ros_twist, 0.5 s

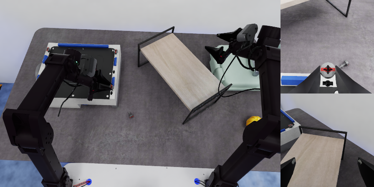R 507 -291 307, 62 70 -35, 74 -67 -3, 88. L 372 127 181, -1 -81 -59, -100 0 2, 20. Camera -6 6 861, 45 -1 -89, 0 -100 1

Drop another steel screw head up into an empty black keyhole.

right_twist: {linear: {x: 0.000, y: 0.000, z: 0.000}, angular: {x: 0.00, y: 0.00, z: 0.00}}
right_gripper: {position: 0.088}
left_twist: {linear: {x: 0.000, y: 0.015, z: -0.025}, angular: {x: 0.00, y: 0.00, z: 0.00}}
left_gripper: {position: 0.000}
